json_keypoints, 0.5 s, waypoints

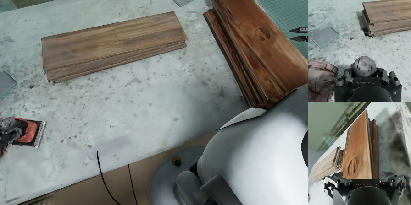R 260 -637 144, 78 44 -46, -9 -64 -77, 102. L 532 495 140, 56 -31 -77, -48 -88 0, 63. Camera 88 198 823, 32 -22 -92, -56 -83 0
{"right": {"points": [167.0, -689.8, 198.6, 265.6, -598.7, 190.5, 254.3, -676.1, 97.2]}, "left": {"points": [464.7, 531.8, 232.7, 512.0, 458.6, 140.4, 551.7, 531.2, 140.3]}}

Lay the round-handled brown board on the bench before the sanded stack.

{"right": {"points": [166.3, -698.6, 188.4, 266.2, -608.5, 185.6, 253.0, -679.3, 87.4]}, "left": {"points": [464.4, 532.6, 232.3, 521.5, 477.0, 140.2, 541.8, 513.4, 140.2]}}
